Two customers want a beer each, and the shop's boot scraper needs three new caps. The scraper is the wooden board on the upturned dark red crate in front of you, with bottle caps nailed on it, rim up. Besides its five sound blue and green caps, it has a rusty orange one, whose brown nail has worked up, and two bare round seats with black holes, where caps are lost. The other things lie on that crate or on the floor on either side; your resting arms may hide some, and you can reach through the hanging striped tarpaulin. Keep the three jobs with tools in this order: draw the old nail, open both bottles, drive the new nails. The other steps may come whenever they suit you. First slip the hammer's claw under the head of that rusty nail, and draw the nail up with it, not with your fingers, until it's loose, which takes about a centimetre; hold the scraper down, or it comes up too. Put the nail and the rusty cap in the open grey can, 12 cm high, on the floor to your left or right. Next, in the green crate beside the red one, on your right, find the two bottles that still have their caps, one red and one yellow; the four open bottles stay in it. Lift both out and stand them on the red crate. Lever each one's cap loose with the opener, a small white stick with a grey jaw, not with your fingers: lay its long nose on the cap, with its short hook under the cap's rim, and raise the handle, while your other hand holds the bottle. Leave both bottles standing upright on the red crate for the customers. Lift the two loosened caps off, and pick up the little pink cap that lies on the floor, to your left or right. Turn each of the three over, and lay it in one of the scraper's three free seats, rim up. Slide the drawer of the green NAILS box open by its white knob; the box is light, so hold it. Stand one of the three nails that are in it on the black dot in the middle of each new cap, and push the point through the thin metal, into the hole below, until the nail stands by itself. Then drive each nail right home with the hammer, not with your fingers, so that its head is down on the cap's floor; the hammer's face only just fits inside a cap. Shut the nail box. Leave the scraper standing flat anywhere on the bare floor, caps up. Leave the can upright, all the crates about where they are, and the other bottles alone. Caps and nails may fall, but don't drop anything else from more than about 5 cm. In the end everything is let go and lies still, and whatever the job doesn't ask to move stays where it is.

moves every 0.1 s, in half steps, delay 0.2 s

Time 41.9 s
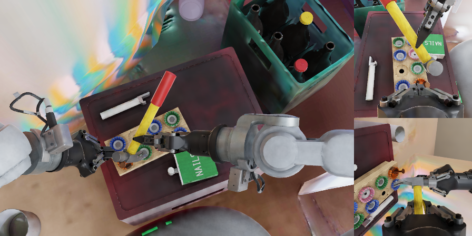C575 R478722303416550520447416489018e630665277 L466739295550584522544498410000e372640218

R539510561458548509490 L507488469498446506500e497494481
R541512561460550510490 L508490471499458504500e504478499
R543512562461552512490 L505492476499468504500
R544516560464552511490 L502494486499476502500
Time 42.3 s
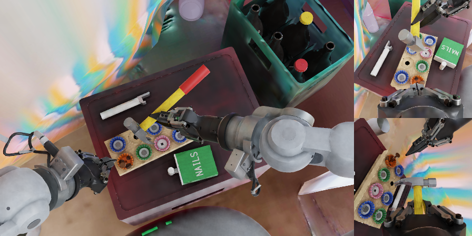C575 R486725315423554533458417536018e632664274 L465737290534586538575499434000e370642212

R544520558466552511490 L505494489500484500500
R536518550466552511490 L505496497500494500500e514456516
R529518543464552509490 L507496498e518446517
R519510534462550510490 L498498499
